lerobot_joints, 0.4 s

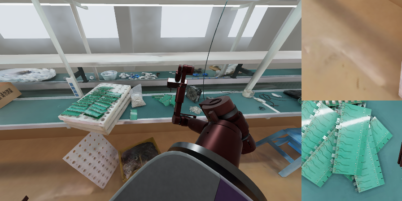R joints 136 -61 -49 -94 -19 116 -1, 425 -812 164, 23 -41 -88, -88 -47 -1, 78. L joints 75 90 -78 -83 9 47 -16, 627 393 -115, 78 -1 -63, 0 -100 2, 92. Base. Head -46 34. Camera 33 -43 646, 55 -59 -58, -73 -68 0
{"right_j1.pos": 135.8, "right_j2.pos": -60.9, "right_j3.pos": -49.5, "right_j4.pos": -94.1, "right_j5.pos": -19.0, "right_j6.pos": 115.6, "right_j7.pos": -1.4, "right_grip.pos": 85, "left_j1.pos": 75.5, "left_j2.pos": 90.4, "left_j3.pos": -78.3, "left_j4.pos": -82.6, "left_j5.pos": 9.0, "left_j6.pos": 47.0, "left_j7.pos": -16.4, "left_grip.pos": 100, "forward.pos": 0.0, "left.pos": 0.0, "turn_left.pos": 0.0, "pan.pos": -45.7, "tilt.pos": 34.4}

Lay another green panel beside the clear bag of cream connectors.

{"right_j1.pos": 139.7, "right_j2.pos": -58.7, "right_j3.pos": -43.2, "right_j4.pos": -80.2, "right_j5.pos": -18.8, "right_j6.pos": 116.5, "right_j7.pos": 0.4, "right_grip.pos": 85, "left_j1.pos": 75.5, "left_j2.pos": 90.4, "left_j3.pos": -78.3, "left_j4.pos": -82.6, "left_j5.pos": 9.0, "left_j6.pos": 47.0, "left_j7.pos": -16.4, "left_grip.pos": 100, "forward.pos": 0.0, "left.pos": 0.0, "turn_left.pos": 0.0, "pan.pos": -45.6, "tilt.pos": 34.4}
